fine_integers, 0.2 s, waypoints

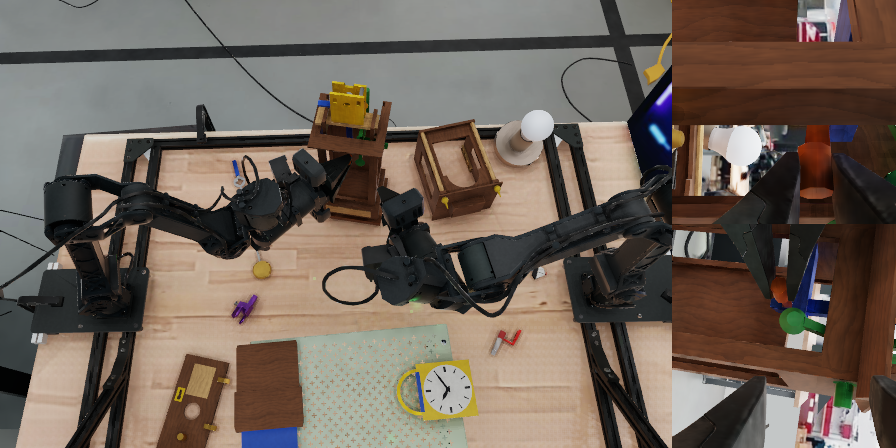R 91 -54 253, 89 41 -21, 17 14 98, 34. L 186 8 214, 66 -75 1, 0 1 100, 11. Camera -287 1 1009, 41 3 -91, -1 -100 -4
9130,-5436,25303,10381,17221,13442,3428,18626,847,21413,14848,5677,5667,1064

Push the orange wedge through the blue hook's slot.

9130,-5437,25301,10398,17231,13425,3378,19180,760,21508,14822,5638,5690,288
